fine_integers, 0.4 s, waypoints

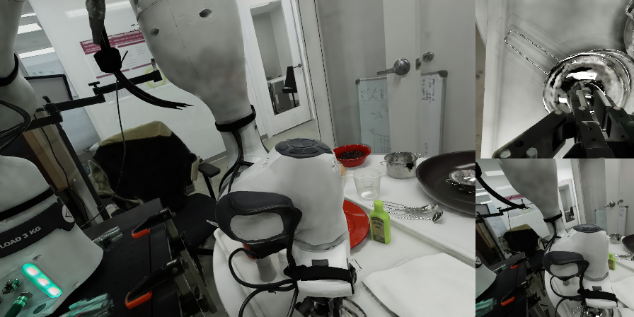R 410 -231 55, -2 2 -100, 99 15 -2, 14. Camera 246 -479 507, 29 89 -34, 88 -39 -28
41033,-23147,5476,-20363,-23615,-5,1420

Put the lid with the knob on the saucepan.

42331,-23322,5514,-20377,-23809,-85,0
